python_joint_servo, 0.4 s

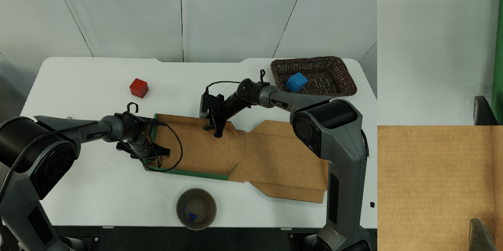R joints 21 131 -85 39 41 -91, 403 -57 34, 4 49 -87, 99 -13 -3, 29. L joints -30 113 -54 3 33 -24, 280 150 31, 3 0 -100, -16 -99 0, 29. Camera -1 17 750, 49 -1 -87, -2 -100 0
right.servo_j([0.361, 2.278, -1.482, 0.674, 0.722, -1.582])
right.gripper.move(0.029)
left.servo_j([-0.524, 1.968, -0.947, 0.051, 0.581, -0.412])
left.gripper.move(0.029)

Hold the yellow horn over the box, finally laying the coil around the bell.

right.servo_j([0.359, 2.227, -1.495, 0.649, 0.770, -1.530])
right.gripper.move(0.030)
left.servo_j([-0.515, 1.854, -0.981, 0.039, 0.727, -0.394])
left.gripper.move(0.030)
